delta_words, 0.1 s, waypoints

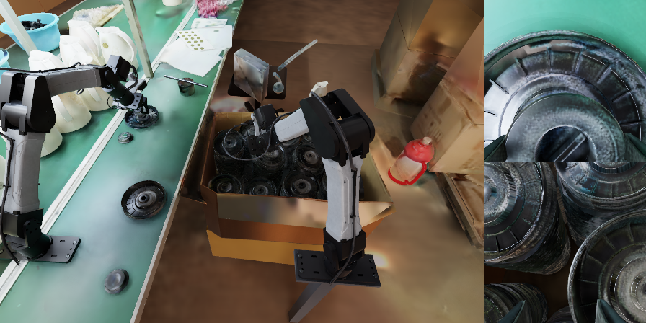R 52 673 656, -24 79 56, 95 9 29, 38. L -415 619 812, 12 89 44, 96 1 -28, 58. Camera 672, 0 76 65, 100 0 0

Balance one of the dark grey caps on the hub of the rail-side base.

R right 0 tipaway 1 L left 4 down 12 tipnear 1 close 23
